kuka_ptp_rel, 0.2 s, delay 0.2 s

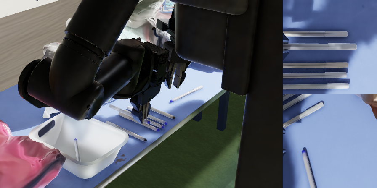R joints 25 -38 31 -132 -105 15 -79, 158 -108 81, 6 17 -98, -49 -86 -18, 21. L joints -5 46 -71 -129 97 14 78, 139 69 59, 16 -8 -98, -1 -100 8, 7. Camera -499 881 724, 53 -68 -50, -79 -62 0

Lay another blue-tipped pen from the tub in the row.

R: PTP_REL {A1 2.54, A2 -1.16, A3 -2.53, A4 -0.85, A5 -1.34, A6 -4.89, A7 0.19}
R: GRIP(22.4)
L: PTP_REL {A1 0.39, A2 -2.16, A3 -1.11, A4 4.07, A5 -2.64, A6 -0.53, A7 -2.37}
L: GRIP(0.0)
